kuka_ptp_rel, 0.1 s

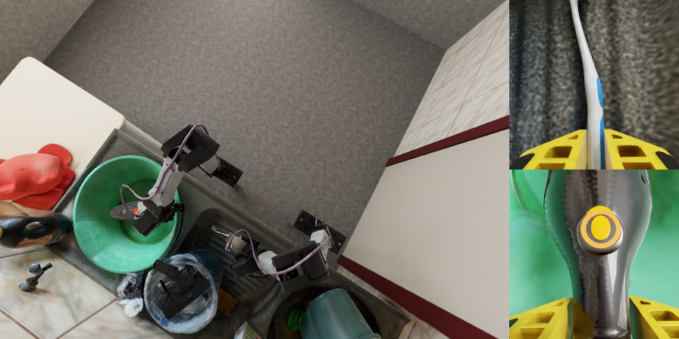R joints -9 84 43 -38 11 43, 253 -320 134, 15 -22 -96, -80 -60 1, 36. L joints -37 113 38 6 26 47, 219 -3 32, 0 -55 -84, -100 -3 1, 11. Camera 62 -24 1149, -13 -8 -99, -54 84 0

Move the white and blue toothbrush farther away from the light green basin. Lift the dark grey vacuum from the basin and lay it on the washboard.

R: GRIP(0.0)
L: PTP_REL {A1 0.35, A2 -0.68, A3 -0.09, A4 -0.90, A5 -0.25, A6 0.38}
L: GRIP(0.0)
